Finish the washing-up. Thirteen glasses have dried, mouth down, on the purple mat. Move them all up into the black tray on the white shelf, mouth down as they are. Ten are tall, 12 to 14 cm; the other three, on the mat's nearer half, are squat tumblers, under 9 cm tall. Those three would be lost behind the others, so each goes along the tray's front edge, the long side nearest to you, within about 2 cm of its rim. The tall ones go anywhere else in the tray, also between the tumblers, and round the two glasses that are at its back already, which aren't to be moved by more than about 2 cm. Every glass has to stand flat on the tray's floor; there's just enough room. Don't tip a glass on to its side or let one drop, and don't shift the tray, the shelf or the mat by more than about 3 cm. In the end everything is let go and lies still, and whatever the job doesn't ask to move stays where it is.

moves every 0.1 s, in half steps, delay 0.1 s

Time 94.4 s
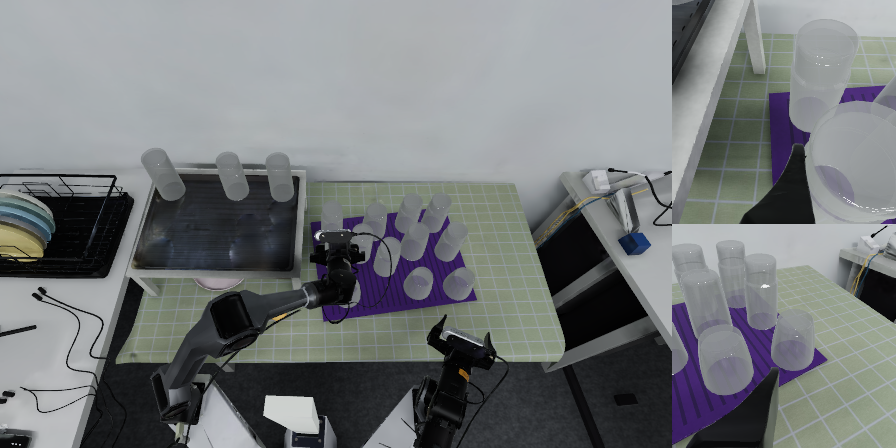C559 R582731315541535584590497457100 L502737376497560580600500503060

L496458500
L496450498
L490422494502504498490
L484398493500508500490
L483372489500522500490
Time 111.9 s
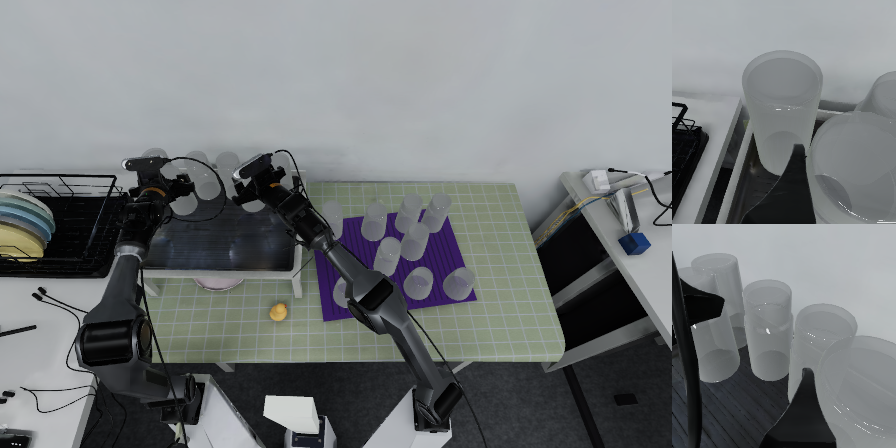C559 R444694403438537569575501567060 L397697401491553584599500511060

R494542506 L500538506496500500490
R498530504500498500490 L502532500
R500516502 L504528498
R502510502500500500514 L504520496496502498514
R504510502500500500508 L506514496498502498508
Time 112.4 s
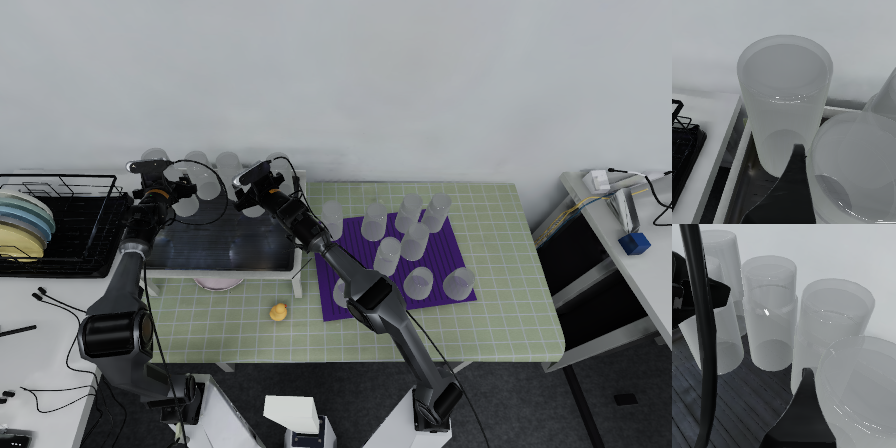C559 R442701403437537569574501567061 L397701403490554584599500512061

R504510502 L506512496
R504524502496502496500 L504518492494500498500
R504536502492502494500 L504524490492500498500
R504540500492502492500 L503524488490500498500
R504538500492502492500 L504524490490500498500
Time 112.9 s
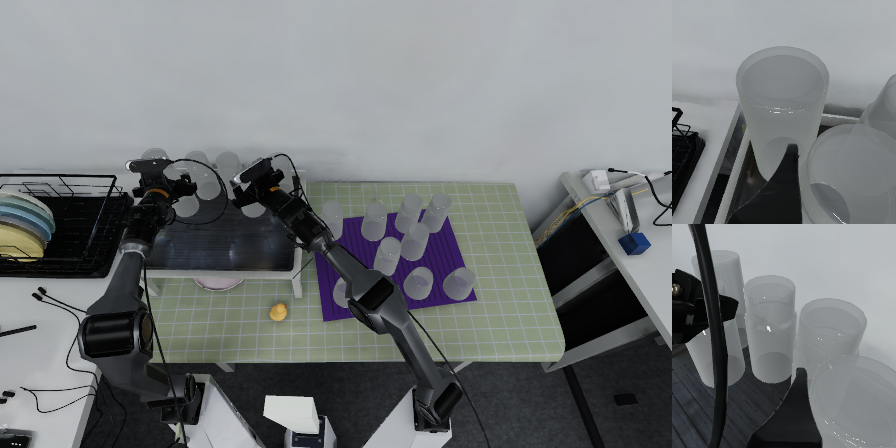C559 R442697403436533569574501568068 L397700404491551585599500511068

R506526494494500494500 L504522490492500498500
R509510488496500496500 L502518492494500500500
R519482473 L501506488
R528450461 L501496482496500500500
R562428451502502502500 L503476468
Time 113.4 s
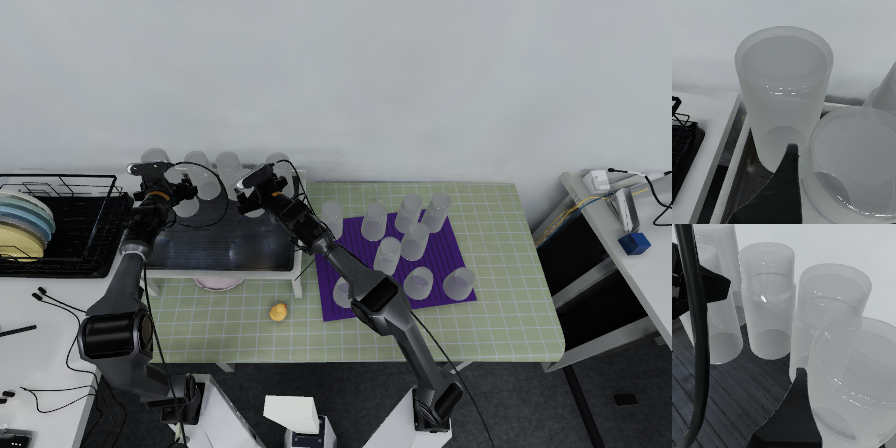C559 R445702401438540568574501567068 L397702402491554583599499512068

R590420446502504502500 L504460458
R620440452502508502500 L523450439500504500500
R643462467502510500500 L543444424500508500500
R653492483500514500506 L578458420498520500500
R654512491500518498506 L609474423498528500500
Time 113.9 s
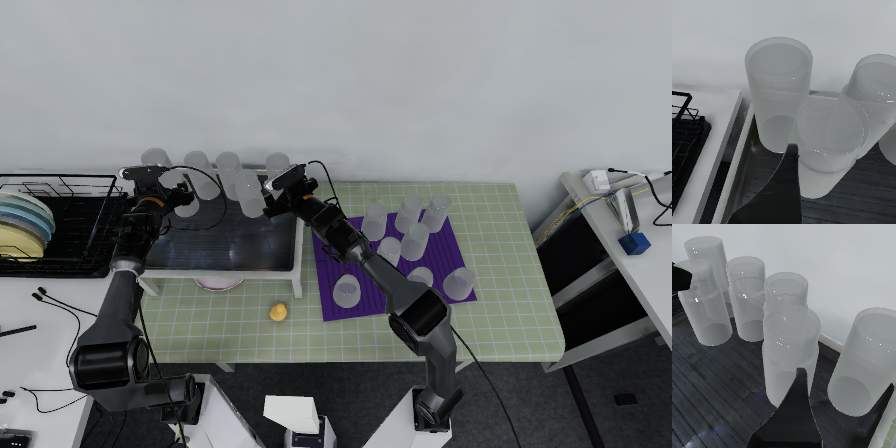C559 R468691391442541571578500563069 L401692390493554584600499509068

R652524499498522500500 L631500436498538500514
R650530505498524498500 L644518447498542500514
R649536511498526498500 L648532461498544502510
R649540513500530498500 L651536469500546502500
R647544517500532500500 L651536475504546500500
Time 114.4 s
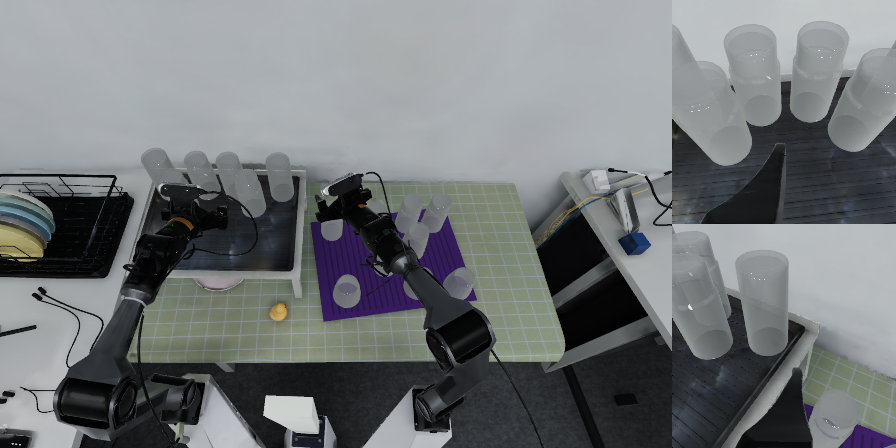C559 R502698391456545578588501548073 L429694377516556581598499482083

R647546519498534500500 L649534481506544500500
R647546521498534500500 L651538485506542500500
R645548523498534500500 L652546489504542500500
R645550523498534500500 L652552491502540500500
R645552525498532500500 L650554491504538500500
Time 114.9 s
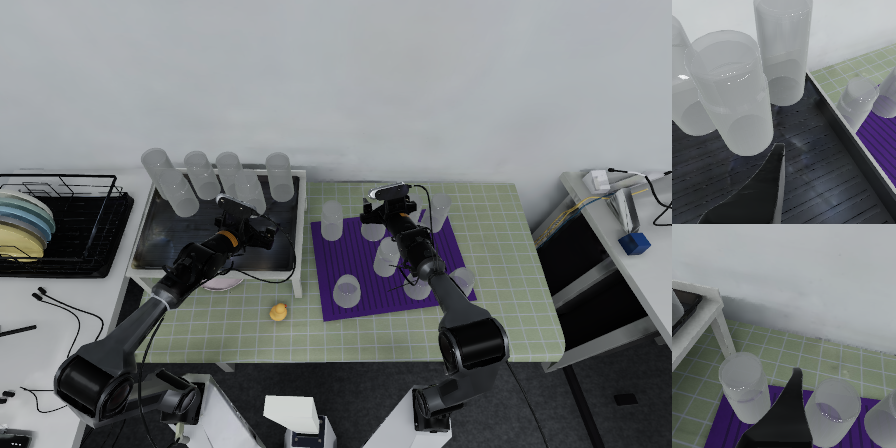C559 R534709395478548585597501525073 L460702372540555573588499452084

R643558525498532498500 L652552491504536498500
R643566527498530498500 L654548493504534498500
R639568528498528500500 L654544497506530498500
R637566528498526500500 L654542497506528496500
R615556523500520500500 L654540497506526496500
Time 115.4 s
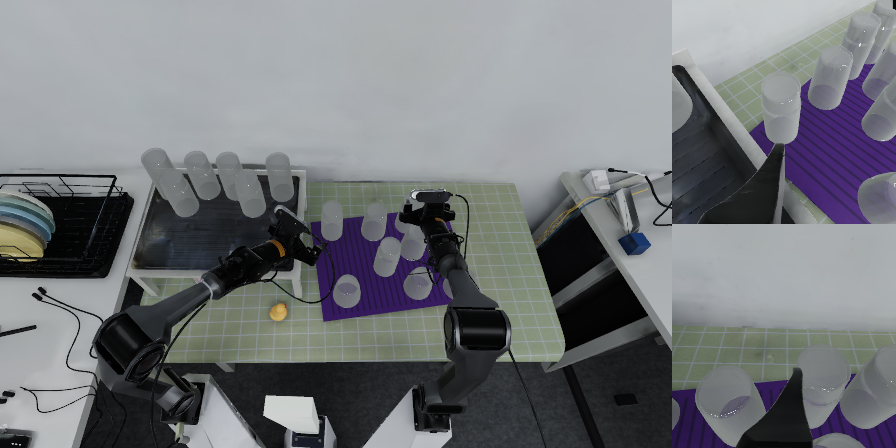C559 R565721399499550587600500501073 L490715369556556561574499432084

R597546522500516500500 L654542497506526496500
R565528519502510500500 L650540495504524496500
R543514518504508502500 L646540495504522496500
R521502515 L626534496504518496500
R509496512 L608528497504514496500
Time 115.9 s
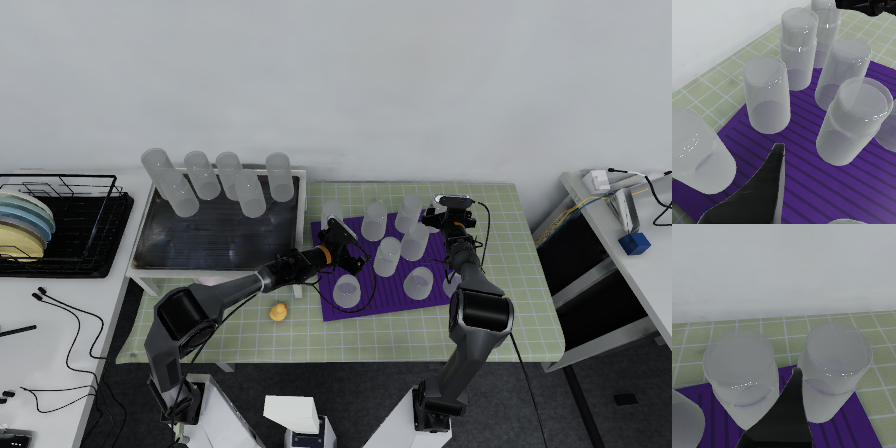C559 R582730401508552585600500490073 L520726368566556551561499421084

R504494510 L578516498504510496500
R502494510 L556508499504508496500
R502494510 L532502501504504498500
R502494510 L518500501
R502496506 L512498499
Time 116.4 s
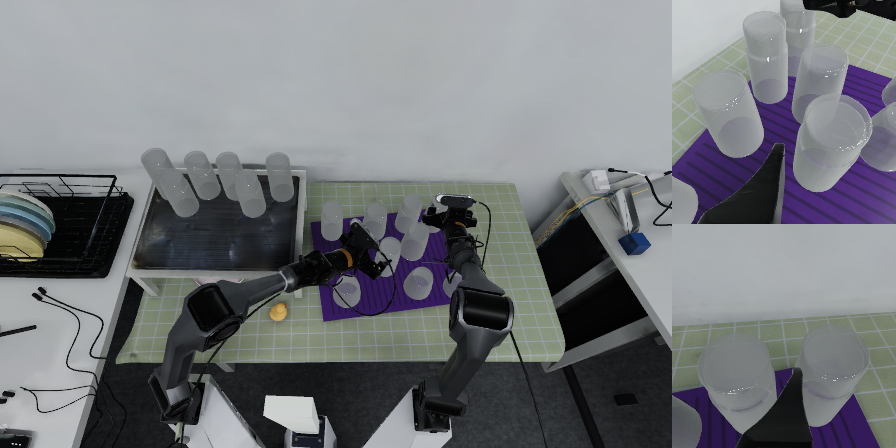C559 R583730402508550586600500490073 L532730367569555547557499418084

R500496504 L512498499
L512498499
L510498500
L508498500
L506498500
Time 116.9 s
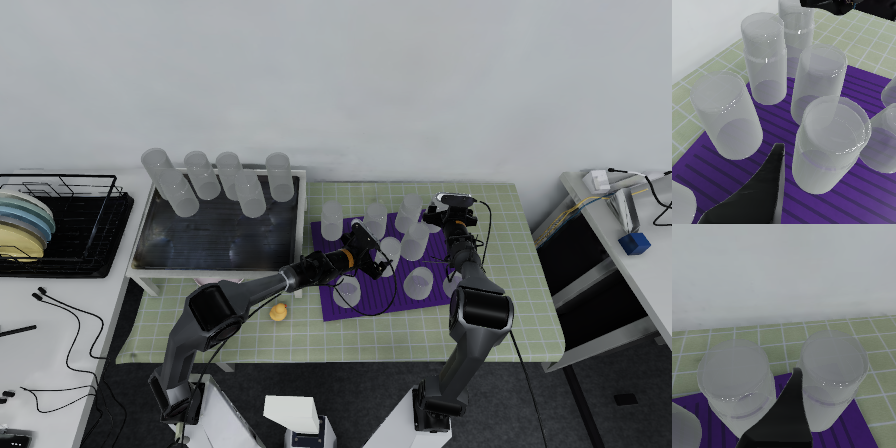C559 R583729403508550586599501490073 L533730367569554547556500417084

L504496502
L502496502
hold
hold
hold
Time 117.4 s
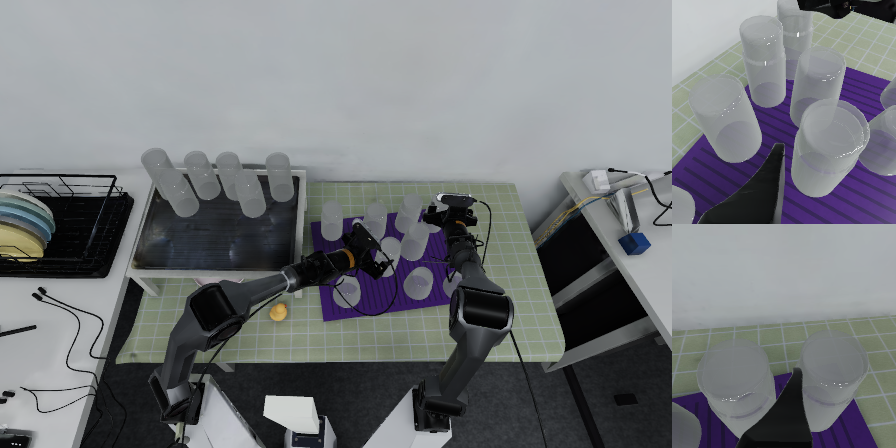C559 R583730403509550586599501490073 L533730367570554547556500417084

hold
R500510508 L506508504
R501518518500498498500 L514516509
R502532534 L529532519
R500542546500496500500 L539546526
R498542546500494500500 L539546524
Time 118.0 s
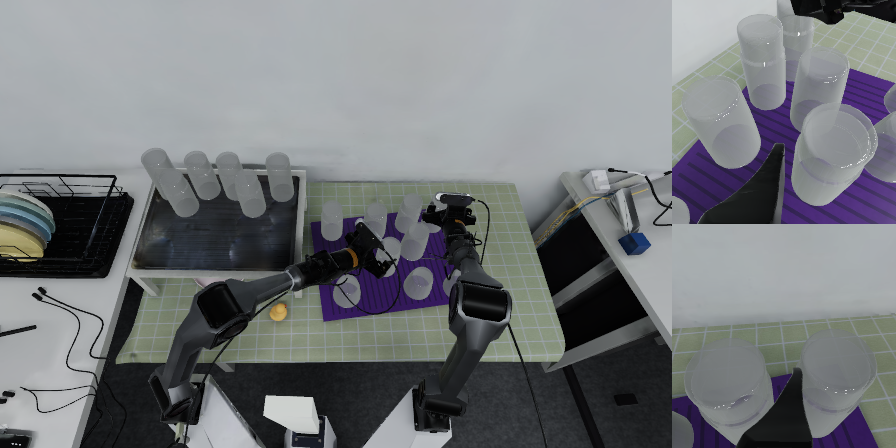C559 R584734406508550586600500490073 L536733369570553548556500417084

R496536542 L535542520
R495526532 L527530517
R495518526 L521520513
R497512518 L512514509
R495506514 L508510506
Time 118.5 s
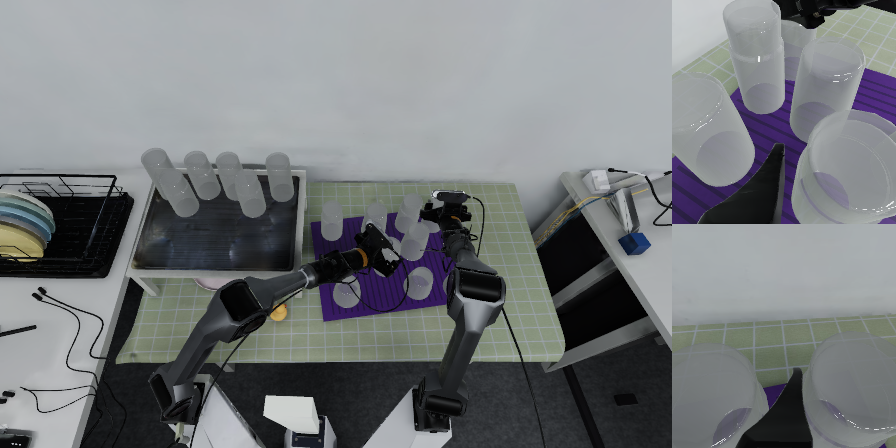C559 R584741413507551586600500492073 L543741373570554547556500417084

R496502508502498500465 L504506502500500500460
R496498504502498500465 L502504500500500500460
R496498502502498500479 L500502500500500500470
R496498502502498500479 L500500500500500500480
R496498502502498500479 L500502500500500500480
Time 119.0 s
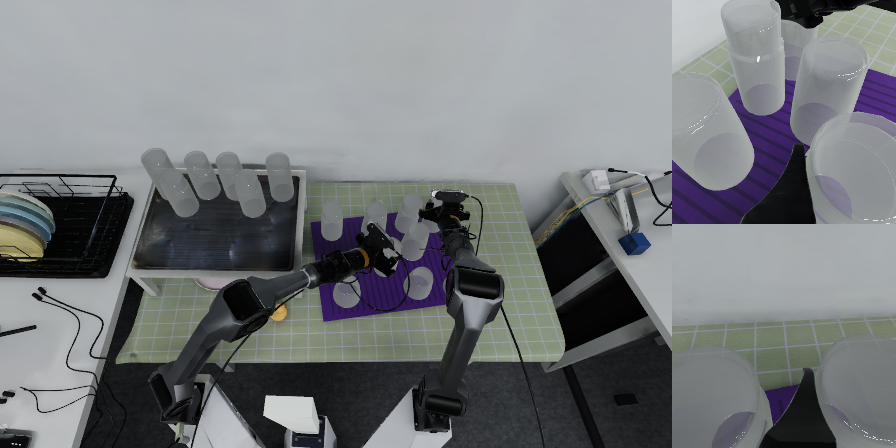C559 R584742415507551586600500492060 L543742374570553548556500417060

R496498502 L500502498500500500480
R496476502502500502490 L500478500
R498456500502502502490 L500456500
R500440500502506502490 L500440498
R502424500504506500490 L498426498
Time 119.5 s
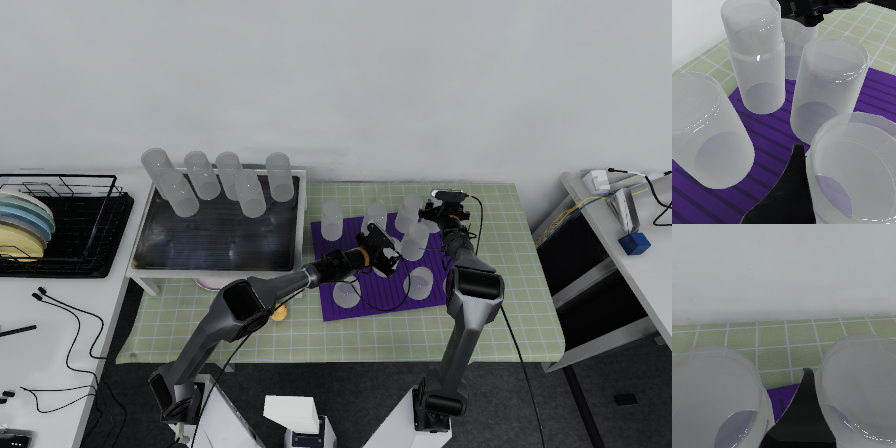C559 R584742414506552585600501492060 L543742374569555547556500417060

R500426506508504498490 L500428500504502494490
R500438508510502498490 L504432502506500492490
R500452506510500500490 L506438506508500490490
R502460506508500498490 L504444506506500490490
R502462506508500500490 L504446504506500492490
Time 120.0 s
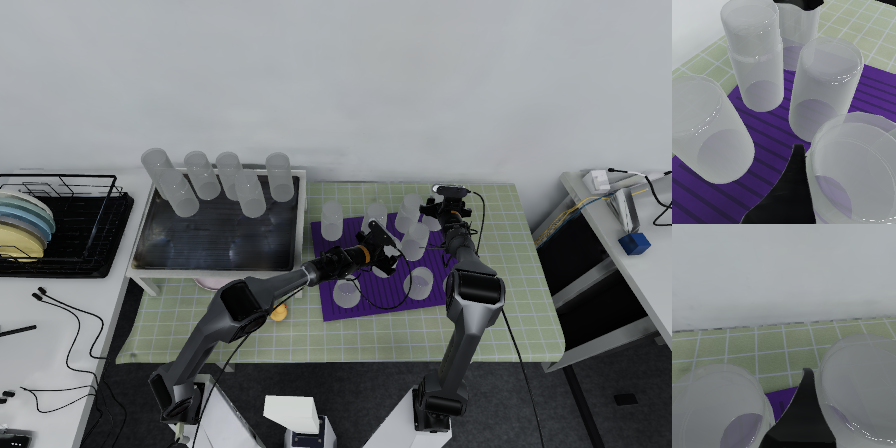C559 R583737414508553584600501490060 L543739373568557546556500417060

R500460506508500498490 L504446506506500492490
R500464506508500498490 L492444504506498492490
R500476504 L478450501504498494490
R506476496502502500490 L450442492502496498490
R511470487500504500490 L425438485
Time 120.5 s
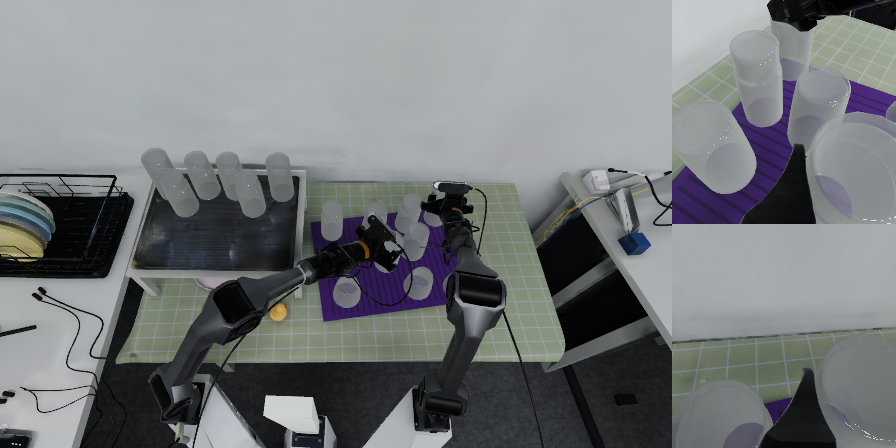C559 R584732415508550586600500490060 L542730372570554547556499417060

R511438469500508502490 L403424478500492502490
R510408455500510500490 L391414477500490502490
R497386440498510500490 L383412473498488500490
R481382431496508500490 L379416474498490502490
R446398424494496502490 L375424472498488504490
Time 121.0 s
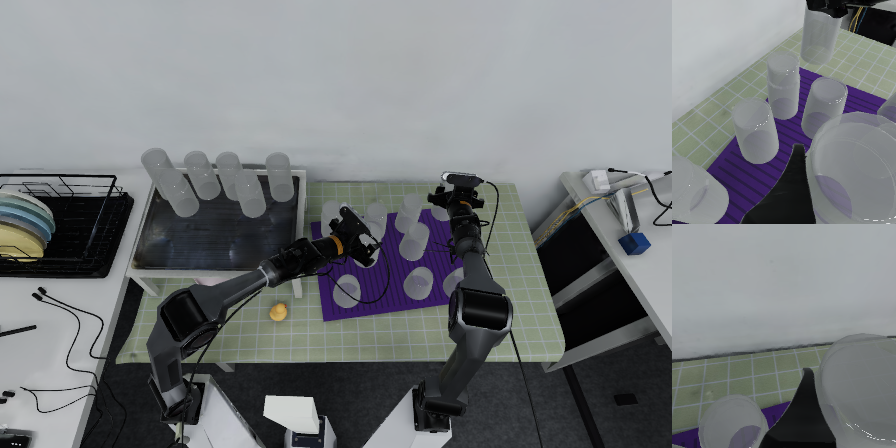C559 R585713408514548586599500484060 L523709367568552551560500420060

R416410424496486502490 L373432472496488504490
R387430429496474500490 L369444472496484504490
R371452432494468500490 L363452474496482504490
R359476438492462500490 L357466477496480504490
R355488443492460500490 L353476479496476506490
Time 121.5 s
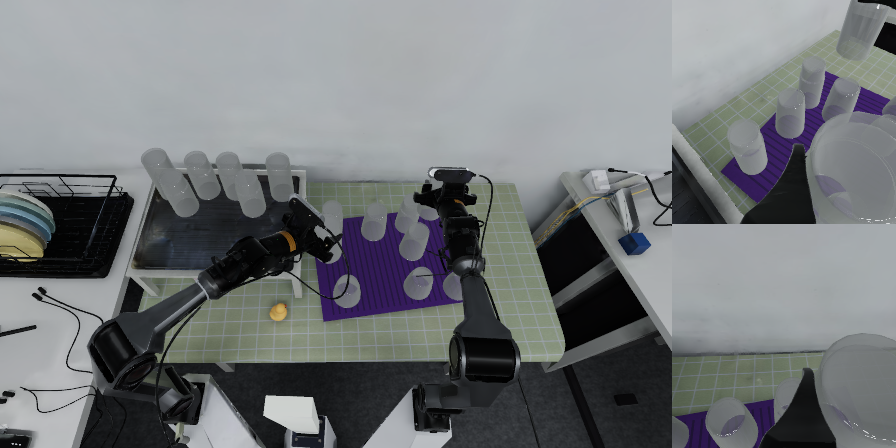C559 R565692394502547588600500498060 L496691361563551558568499427060

R349496449494458498490 L349488483496472506490
R348500453496458498490 L347498485494470504490
R346504459496458498490 L343508489494464504490
R346508461496460498490 L343516491494462504490
R344510467496460498490 L346524495494456504490
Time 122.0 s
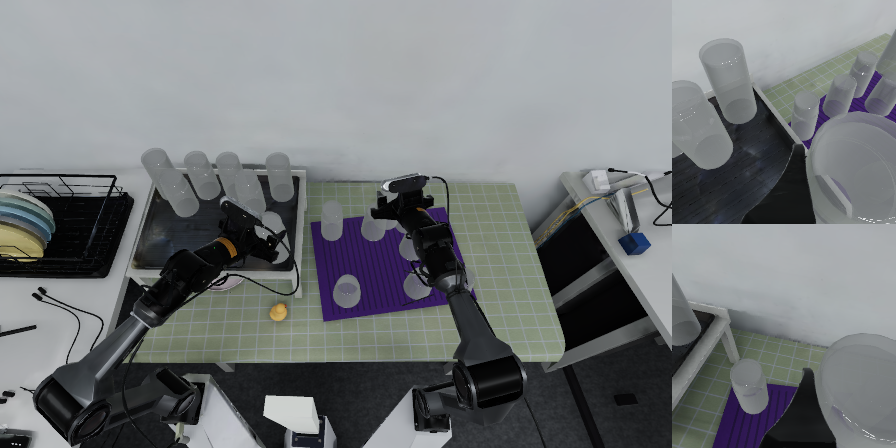C559 R532688384475548584596500528060 L463684358549551571582500443060

R343506475496462500490 L346530501494454504490
R341510487498466500490 L346536509494450502490
R342516493498470498490 L345538517494446502490
R342522505498474498490 L351542533494446500490
R343522515498478498490 L356544547494448500490
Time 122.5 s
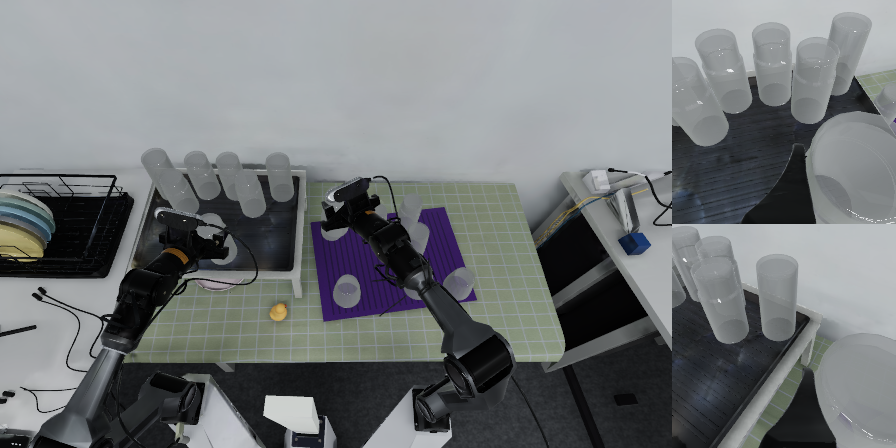C559 R498687379453549574585501553060 L430686359520552583597500476060

R351524535498482498490 L383542573496458500490
R360528551498486498490 L410542594498468498490
R393528565498492498490 L449536602498484498490
R423526572 L473522601500492500490
R455522556 L488510579
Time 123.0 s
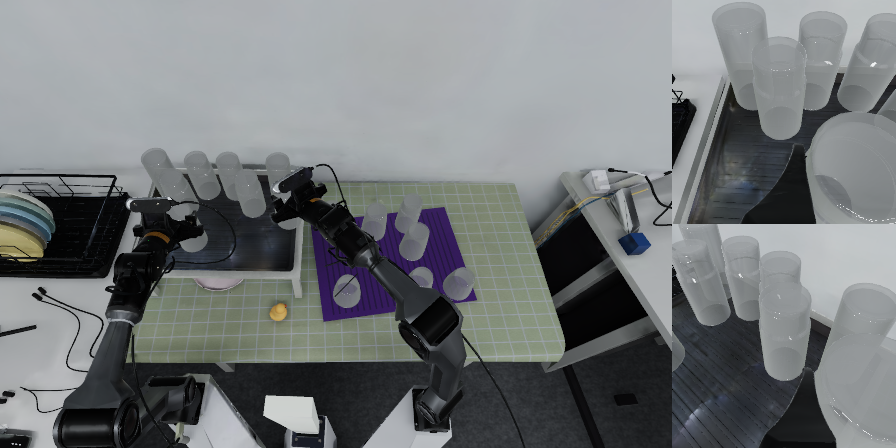C559 R469691387445548568578501562060 L410693373499554584600500501060

R472518539 L495506558
R487514523 L496508534
R497510514 L495508522
R500510508 L497510514
R502510508 L497508512
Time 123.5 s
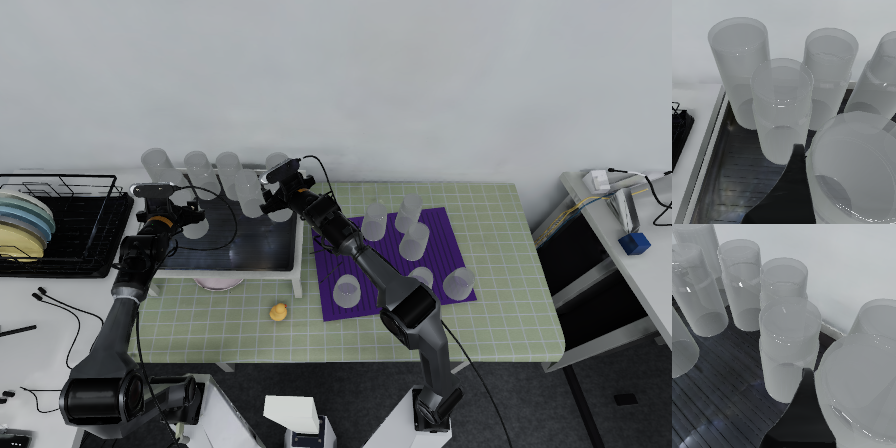C559 R464692393445549568578501563060 L409693381499554584600500502060

R502512506 L497510512
R502512506 L497510512
R500510506 L496508508
R500508504 L498504504
hold
